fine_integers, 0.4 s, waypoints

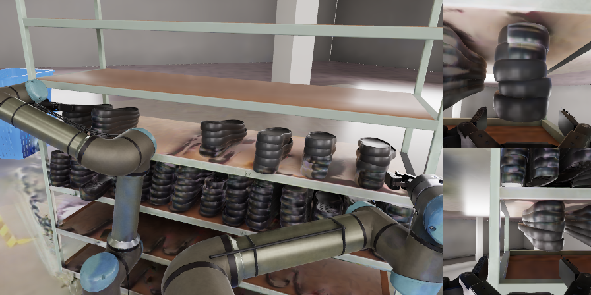R 799 -112 1000, 55 82 -14, -83 56 1, 88. L -150 734 1015, 50 83 -24, -86 51 0, 87. Camera 162 -731 1319, 22 92 -32, 97 -22 3
79898,-11246,100050,-8278,15629,7304,8760,-14994,73382,101501,-9227,16299,7227,8747

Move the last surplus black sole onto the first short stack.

79896,-11238,100058,-8286,15632,7317,8760,-18082,68584,102522,-9087,16044,7287,8760
